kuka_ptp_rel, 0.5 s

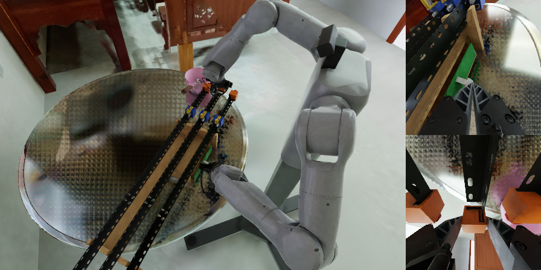R joints 18 -87 -84 -77 68 32 37, 448 -307 107, 0 -52 -85, 100 0 1, 40. L joints -68 40 109 -113 6 15 -26, 317 143 38, 49 -51 -71, -87 -35 -35, 0. Camera 120 640 940, 26 -56 -78, -91 -42 0

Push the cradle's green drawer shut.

R: GRIP(0.0)
L: PTP_REL {A1 -2.62, A2 0.78, A3 0.78, A4 1.42, A5 0.06, A6 0.34, A7 -1.26}
